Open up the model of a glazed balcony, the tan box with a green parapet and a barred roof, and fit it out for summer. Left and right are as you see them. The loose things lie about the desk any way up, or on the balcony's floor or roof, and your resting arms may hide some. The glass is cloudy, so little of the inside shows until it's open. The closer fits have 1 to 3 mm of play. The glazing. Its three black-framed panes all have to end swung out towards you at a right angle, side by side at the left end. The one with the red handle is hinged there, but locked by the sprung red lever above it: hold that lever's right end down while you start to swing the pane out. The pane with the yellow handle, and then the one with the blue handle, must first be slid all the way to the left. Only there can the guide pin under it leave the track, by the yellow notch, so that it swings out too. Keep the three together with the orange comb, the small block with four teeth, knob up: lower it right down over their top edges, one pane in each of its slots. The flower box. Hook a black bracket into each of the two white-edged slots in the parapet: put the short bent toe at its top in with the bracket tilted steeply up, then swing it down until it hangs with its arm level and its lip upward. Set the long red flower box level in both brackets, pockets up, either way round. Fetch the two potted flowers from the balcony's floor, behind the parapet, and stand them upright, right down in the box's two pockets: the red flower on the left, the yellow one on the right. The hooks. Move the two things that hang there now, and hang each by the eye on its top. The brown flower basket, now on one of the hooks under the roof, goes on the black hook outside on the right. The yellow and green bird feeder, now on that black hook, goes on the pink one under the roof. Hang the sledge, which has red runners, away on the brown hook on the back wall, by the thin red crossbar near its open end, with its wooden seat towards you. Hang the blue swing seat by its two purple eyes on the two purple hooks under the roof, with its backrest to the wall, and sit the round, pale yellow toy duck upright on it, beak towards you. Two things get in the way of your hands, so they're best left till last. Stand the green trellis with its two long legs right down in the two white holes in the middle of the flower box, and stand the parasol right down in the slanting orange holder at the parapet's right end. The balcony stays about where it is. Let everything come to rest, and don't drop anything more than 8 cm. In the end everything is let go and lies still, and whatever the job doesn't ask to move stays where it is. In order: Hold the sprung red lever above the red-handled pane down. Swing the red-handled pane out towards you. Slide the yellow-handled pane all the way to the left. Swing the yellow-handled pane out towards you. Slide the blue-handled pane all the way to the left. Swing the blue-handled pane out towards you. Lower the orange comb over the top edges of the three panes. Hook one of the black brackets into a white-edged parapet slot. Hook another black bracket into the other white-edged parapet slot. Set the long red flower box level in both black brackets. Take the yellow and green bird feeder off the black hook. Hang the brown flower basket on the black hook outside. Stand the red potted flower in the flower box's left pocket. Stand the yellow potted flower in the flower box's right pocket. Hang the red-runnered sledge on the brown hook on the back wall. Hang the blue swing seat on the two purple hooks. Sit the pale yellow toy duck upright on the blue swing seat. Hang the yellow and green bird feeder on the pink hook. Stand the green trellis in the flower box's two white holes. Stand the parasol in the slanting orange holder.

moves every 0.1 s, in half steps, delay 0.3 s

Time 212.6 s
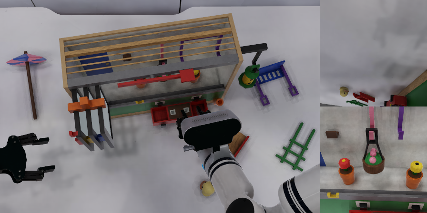C572 R519694309477567571596503528030e573605272 L446683282583550523468510594054e400596250

R558490506514498504511
R564488505517494506511
R584488507520494502507
R558490506514496502500
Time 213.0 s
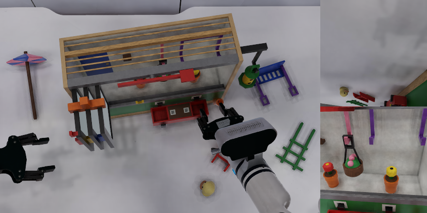C572 R530692310471558576594504533040e585606268 L446683282583550523468510594054e400596250

R553490508514496502500
R551490508516496504500
R559492509514498502500
R544492505512496501500
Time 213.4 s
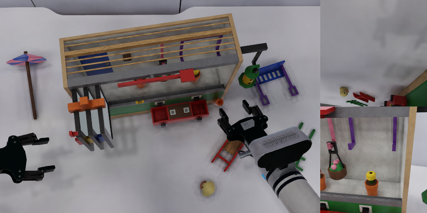C572 R542690311466548581593503538048e594606263 L446683282583550523468510594054e400596250

R538494506510498501500
R524498503
R517498508504498498500
R513496512
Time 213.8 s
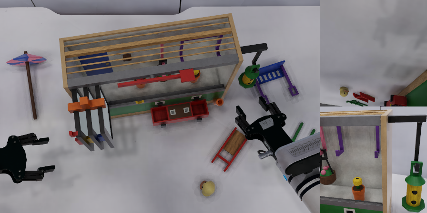C572 R551688312462540584592502540048e599607259 L446683282583550523468510594054e400596250

R515498514504498500500
R511498511506498501500e509504491
R513500510
R513500508502500500500
